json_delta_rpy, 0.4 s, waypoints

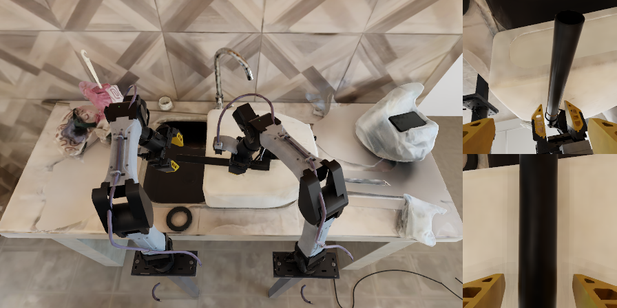R 302 11 166, 4 42 -91, 99 -11 -1, 50. L 280 187 241, 9 -52 -85, 98 -10 16, 70. Camera -184 8 979, 54 1 -84, 1 -100 0

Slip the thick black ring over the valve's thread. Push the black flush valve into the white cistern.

{"right": {"position": {"x": -15.0, "y": -2.0, "z": 35.5}, "rotation": {"roll": -1.5, "pitch": -1.4, "yaw": -1.6}, "grip": 0.56}, "left": {"position": {"x": -1.1, "y": 0.2, "z": 0.8}, "rotation": {"roll": 0.2, "pitch": -0.2, "yaw": -0.1}, "grip": 0.75}}
